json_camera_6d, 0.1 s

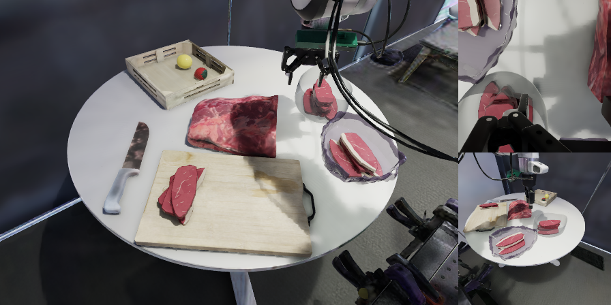R 212 -193 846, -3 73 68, -100 -7 4, 79. Camera 606, 3 -70 -71
{"arm": {"position": [0.212, -0.193, 0.846], "rotation": [-0.076, 0.681, -0.729, -0.997, -0.072, 0.037], "gripper": 0.079}}

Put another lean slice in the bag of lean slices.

{"arm": {"position": [0.179, -0.176, 0.825], "rotation": [-0.077, 0.703, -0.707, -0.996, -0.078, 0.032], "gripper": 0.080}}
